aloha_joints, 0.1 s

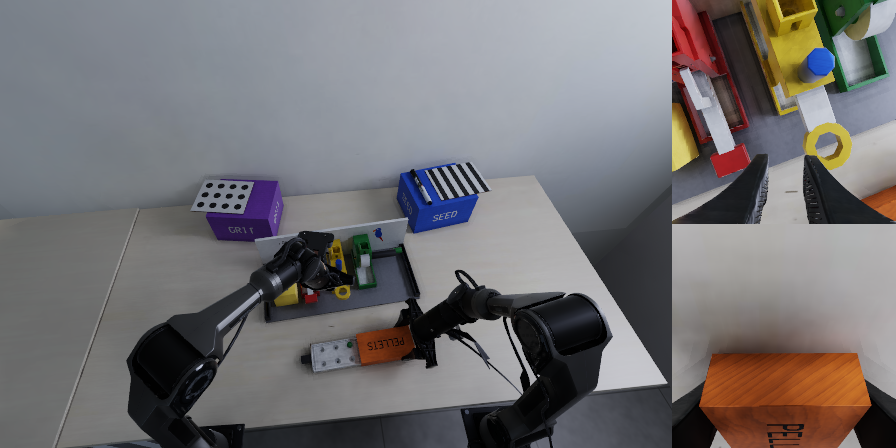R joints 13 100 -32 57 38 48, 207 -141 16, -5 50 -86, -100 -10 0, 72. L joints -40 102 -75 2 48 -25, 325 44 140, 30 -18 -94, -26 -96 10, 22. Camera -77 17 874, 62 -1 -79, -6 -100 -3
[-0.694, 1.783, -1.308, 0.032, 0.835, -0.444, 0.22, 0.232, 1.747, -0.566, 0.995, 0.660, 0.835, 0.72]

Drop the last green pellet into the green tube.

[-0.885, 1.809, -1.237, 0.098, 0.868, -0.848, 0.21, 0.236, 1.741, -0.567, 1.003, 0.642, 0.873, 0.43]
